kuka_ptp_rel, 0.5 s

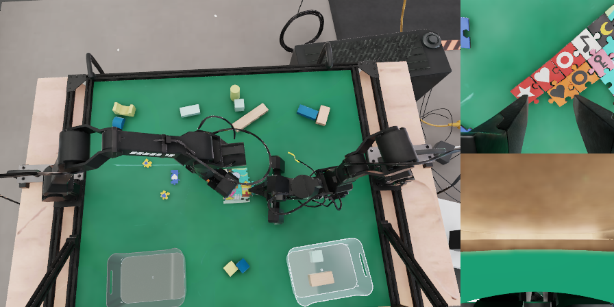R joints 11 116 21 68 15 8, -25 -73 10, 10 90 -43, -99 12 0, 0. L joints 4 124 93 -59 0 -46, 21 55 29, -1 0 -100, -65 -76 0, 35. Camera -204 -12 971, 29 0 -96, -5 -100 -1

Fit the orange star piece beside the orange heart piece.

R: PTP_REL {A1 -0.06, A2 -0.10, A3 -0.15, A4 0.05, A5 -0.06, A6 -0.03}
L: PTP_REL {A1 14.50, A2 -12.62, A3 -19.80, A4 7.34, A5 -0.50, A6 25.14}
L: GRIP(35.0)
